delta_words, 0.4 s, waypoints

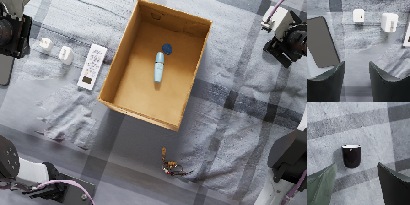R 351 894 335, -37 80 47, 54 -22 81, 66. L -339 809 295, 14 93 35, 94 -1 -34, 40. Camera 965, 0 98 18, 100 0 0

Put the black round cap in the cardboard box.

R left 3 down 33 near 1 tipnear 3 tipright 1 open 1 L tipaway 0 open 1
